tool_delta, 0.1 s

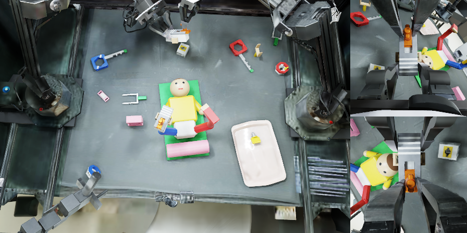R 40 722 521, -28 86 -42, 33 50 80, 12. L -7 766 513, 59 52 -61, -36 -51 -78, 31. Camera 909, 1 96 28, 100 -1 0

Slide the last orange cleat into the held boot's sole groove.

R506500505501500500488 L502500501500500500469
